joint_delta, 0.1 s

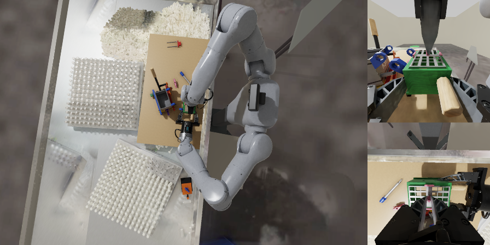R joints 51 -77 -38 -108 34 -22 59, 313 -3 199, 1 0 -100, -1 100 0, 6. L joints 154 37 -114 -111 -78 -35 -34, 317 30 141, 0 -97 -26, -100 0 0, 70. Camera 334 175 1167, 1 -7 -100, -99 -10 0

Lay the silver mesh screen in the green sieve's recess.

R497498499500497501497494 L500500500500500500500459
